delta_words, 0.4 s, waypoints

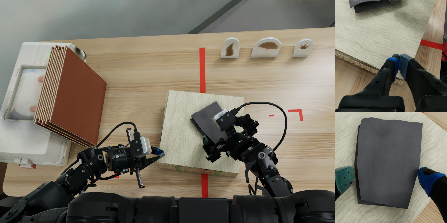R 59 814 270, -40 68 61, 83 -1 56, 82. L -103 808 200, 82 53 23, 26 1 -97, 0. Camera 928, -10 92 38, 99 11 0

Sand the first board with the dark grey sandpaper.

R right 42 up 6 away 52 ccw 5 tipleft 1 close 32 L right 0
